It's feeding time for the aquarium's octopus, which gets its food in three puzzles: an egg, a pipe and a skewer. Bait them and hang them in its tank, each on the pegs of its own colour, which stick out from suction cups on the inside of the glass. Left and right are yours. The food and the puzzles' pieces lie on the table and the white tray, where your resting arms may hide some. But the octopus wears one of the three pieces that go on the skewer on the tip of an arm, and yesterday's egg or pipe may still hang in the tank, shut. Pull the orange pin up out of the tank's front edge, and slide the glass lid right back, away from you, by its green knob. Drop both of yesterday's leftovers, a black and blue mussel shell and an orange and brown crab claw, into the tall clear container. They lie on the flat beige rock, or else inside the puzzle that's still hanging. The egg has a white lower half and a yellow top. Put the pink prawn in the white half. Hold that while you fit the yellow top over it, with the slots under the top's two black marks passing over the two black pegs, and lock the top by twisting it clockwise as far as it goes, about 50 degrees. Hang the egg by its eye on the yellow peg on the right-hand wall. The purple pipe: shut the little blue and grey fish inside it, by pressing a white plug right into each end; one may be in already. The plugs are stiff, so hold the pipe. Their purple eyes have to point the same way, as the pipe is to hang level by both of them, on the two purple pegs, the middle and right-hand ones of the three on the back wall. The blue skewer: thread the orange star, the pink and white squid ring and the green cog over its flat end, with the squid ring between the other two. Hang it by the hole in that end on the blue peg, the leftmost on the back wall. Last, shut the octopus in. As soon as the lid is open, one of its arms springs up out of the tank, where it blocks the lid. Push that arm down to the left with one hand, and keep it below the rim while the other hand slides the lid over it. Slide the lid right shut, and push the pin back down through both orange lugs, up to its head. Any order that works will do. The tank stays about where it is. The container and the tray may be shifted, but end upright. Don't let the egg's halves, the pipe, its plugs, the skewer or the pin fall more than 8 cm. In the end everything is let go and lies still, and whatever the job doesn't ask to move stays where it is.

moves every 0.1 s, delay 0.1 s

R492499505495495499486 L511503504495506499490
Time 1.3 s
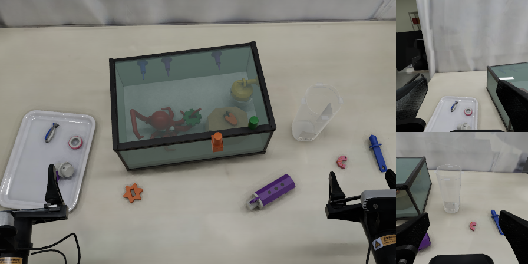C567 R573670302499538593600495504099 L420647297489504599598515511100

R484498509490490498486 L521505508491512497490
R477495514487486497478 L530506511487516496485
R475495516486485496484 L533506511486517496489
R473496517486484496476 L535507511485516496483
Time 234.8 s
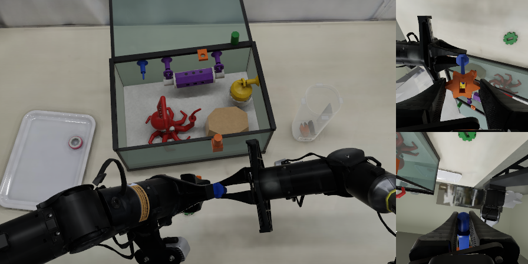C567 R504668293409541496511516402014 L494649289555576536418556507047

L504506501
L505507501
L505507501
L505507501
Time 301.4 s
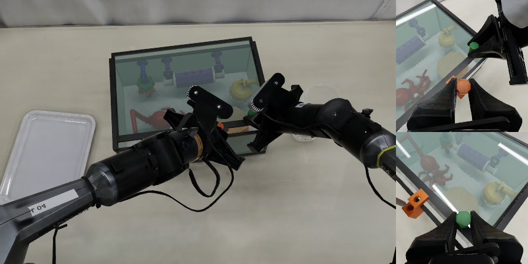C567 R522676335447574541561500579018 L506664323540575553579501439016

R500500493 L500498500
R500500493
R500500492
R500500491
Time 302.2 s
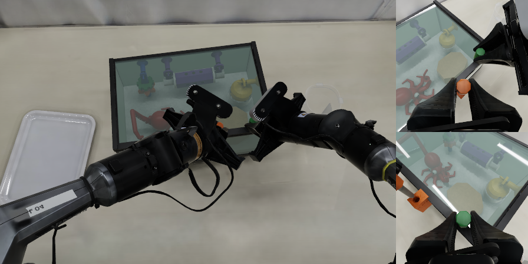C567 R523676332447574542562499579018 L506663323540574553579501439016

R500500497
R500500497
R500500497
R500500497
R500500497
R500500497 L500503500
R500500497 L500506499
R500500497 L500507499
R500500497 L500510499
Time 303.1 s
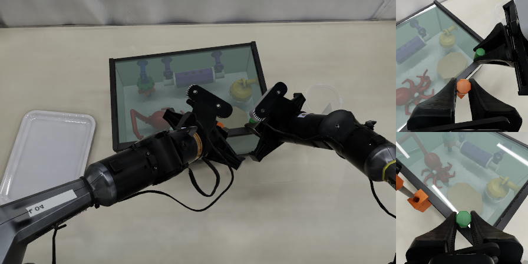C567 R523676332447574543562499579018 L506663323540574553580500440016

R500500497 L500513499
R500500497 L500513499
R500500497 L500515499
R500500497 L500517499
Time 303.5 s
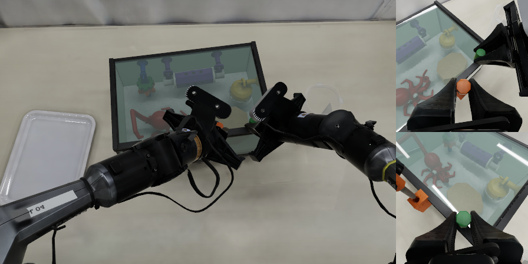C567 R523676332447574543562499579018 L506664323541573554580500440017

R500500497 L499517499
R500500497 L499517499
R500500497 L500517499
R500500497 L500518499
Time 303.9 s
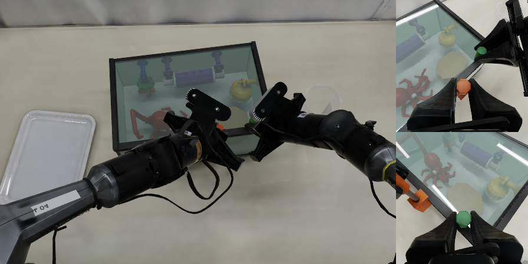C567 R523676332447574543562499578018 L506666323541573554580500440017

R500500497 L499517499
R500500497 L500518499
R500500497 L501520499
R500500497 L501523498
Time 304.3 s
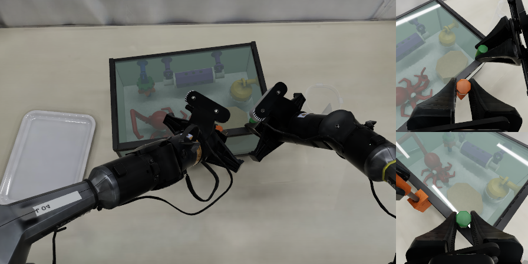C567 R523676332447574543562499578018 L505667323541573555580500440017

R500500497 L500500500500500500490
R500500497 L500500500
R500500497
R500500497
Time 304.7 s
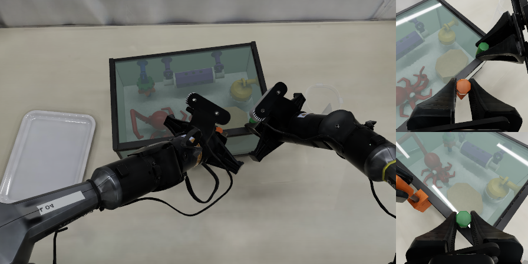C567 R523676332447574543562499578018 L506669323541573555580500440017

R500500497
R500500497 L500503500
R500500497 L500505500
R500500497 L500508500
R500500497 L501512500
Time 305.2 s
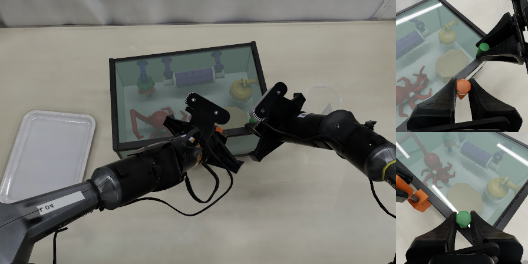C567 R523676332447574543562499578018 L505669323540573555581499441017

R500500497 L501514500
R500500497 L501516500
R500500497 L501516500
R500500497 L501517500
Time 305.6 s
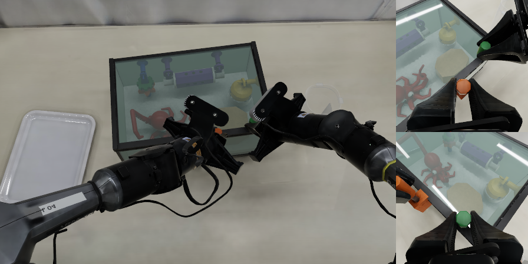C567 R523676332447574543562499578018 L505670323541573555581499442017

R500500497 L501517500
R500500497 L501516500
R500500497 L501513500
R500500497 L501510500
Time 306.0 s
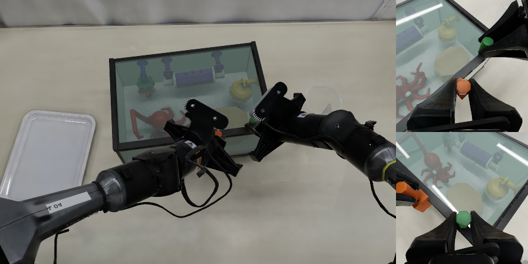C567 R523676332447574543562499578018 L505673323541572556581499442017

R500500497 L501509500
R500500497 L501509500
R500500497 L501508500
R500500497 L501506500
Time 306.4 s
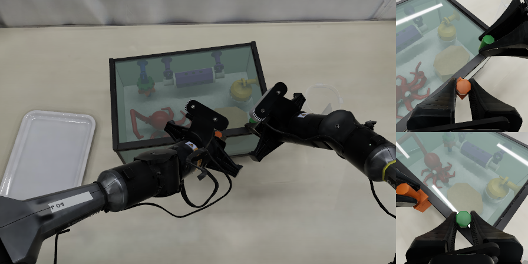C567 R523676332447574543562499578018 L505674323541573555581500441017

R500500497 L500503500
R500500497 L501503500
R500500497499499500532 L501503500500501500534
R500500497499499500532 L500503500500501500534
R501500498499499500525 L500503500499500501526
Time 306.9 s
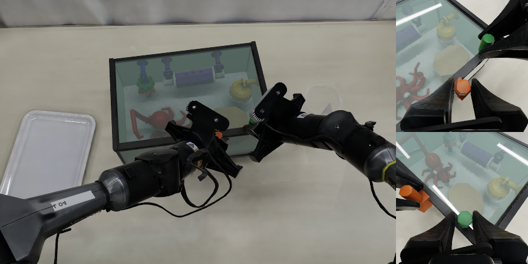C567 R522676331447573542562500579034 L506675323541572555580500440033

R504500501500499499506 L498502499499499501507
R504500503 L498501499
R504500503 L498501499
R504500503 L498501500
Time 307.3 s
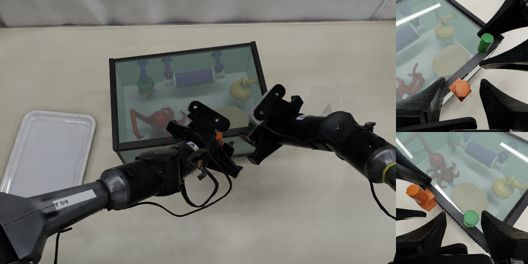C567 R522676330446574540561501579049 L506675323542573555580500440049

R503500503 L498500500
R501500502
R510486494 L491486490
R519472485 L484473480
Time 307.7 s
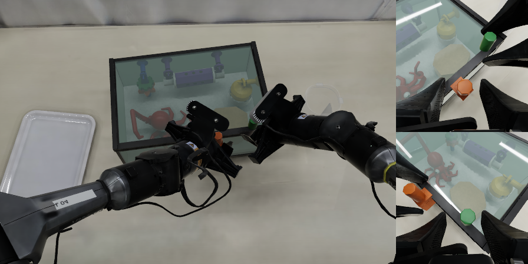C567 R523675330446574541561501579049 L505675323540573555581500441049

R526462479 L478462472
R528460476 L477459468
R519473484 L484474477
R509487492 L491488487
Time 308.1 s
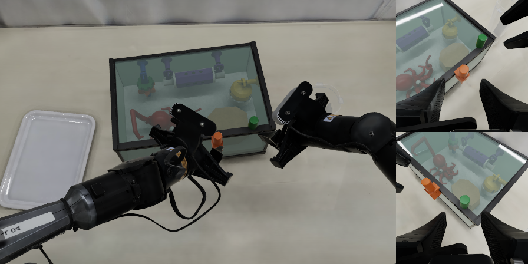C567 R531664324446574541560500580049 L499664315540573555581500442049

R502496498 L497498495
L499500497
R500498501 L499499497
R500498501 L500499497
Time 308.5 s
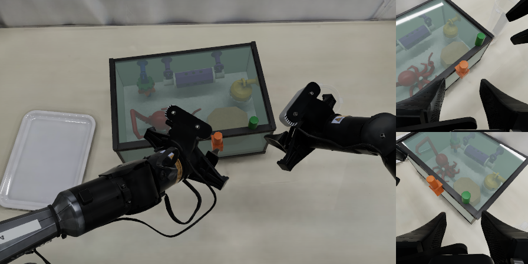C567 R532662323446574540560500580049 L498662314540573555581500442049

R500498501 L500498498
R499498501 L500498499
hold
hold
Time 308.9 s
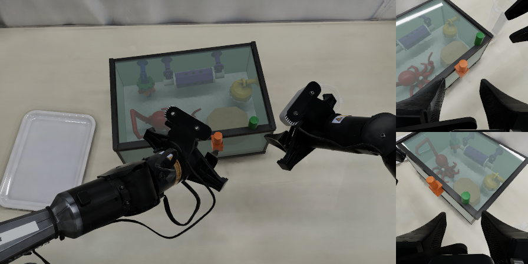C567 R532662323446574540560501580049 L498662313540573555581500441049

hold
hold
hold
hold
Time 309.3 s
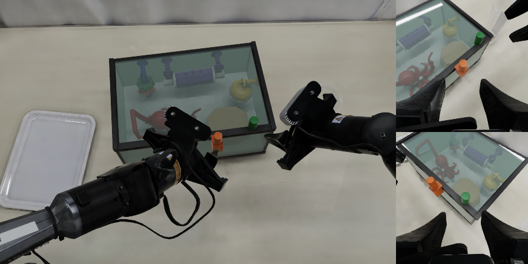C567 R532662323446574540560501580049 L498662313540573555581500441049

hold
hold
hold
hold
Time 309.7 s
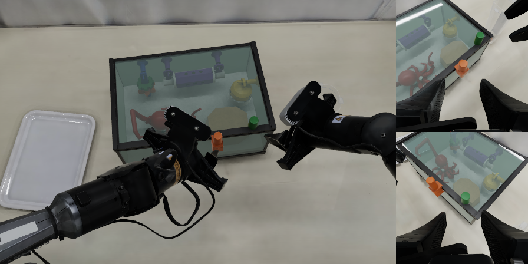C567 R532662323446574540560501580049 L498662313540573555581500441049

hold
hold
hold
hold
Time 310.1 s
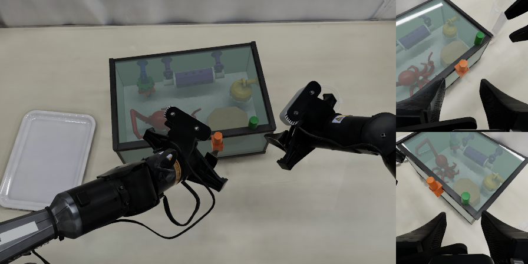C567 R532662323446574540560501580049 L498662313540573555581500441049

done
